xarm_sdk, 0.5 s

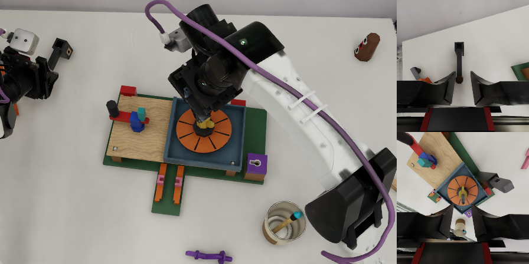R 383 -27 172, 29 24 -93, 65 -76 0, 48. L 542 341 53, 88 -31 -37, -33 -94 0, 41. Camera -12 22 863, 44 -4 -90, -1 -100 4
right.set_servo_cartesian([382.7, -26.6, 172.2, 179.8, -22.0, 40.6])
right.set_gripper_position(452)
left.set_servo_cartesian([542.3, 340.8, 53.0, -179.3, -68.3, -20.1])
left.set_gripper_position(380)

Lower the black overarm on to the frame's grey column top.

right.set_servo_cartesian([382.7, -26.5, 172.2, 179.8, -22.0, 40.6])
right.set_gripper_position(466)
left.set_servo_cartesian([547.9, 344.9, 56.1, -180.3, -69.9, -19.6])
left.set_gripper_position(375)
